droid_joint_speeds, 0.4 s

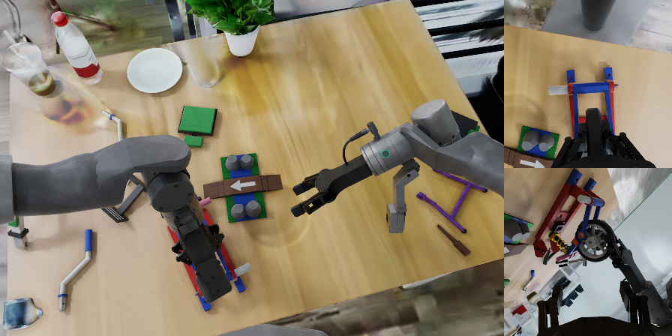R joints 73 39 -91 -73 -111 -37 -68, 384 -35 207, -36 79 -50, -76 6 64, 71. L joints -106 46 124 -117 -18 5 -63, 275 127 151, -20 -14 -97, -55 83 -1, 20. Camera 123 25 878, 43 4 -90, 10 -100 0

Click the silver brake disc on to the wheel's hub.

[0.00, 0.00, 0.00, 0.00, 0.00, 0.00, 0.00, 0.00, 0.03, -0.02, 0.02, 0.02, 0.02, 0.00, 0.04, 1.00]
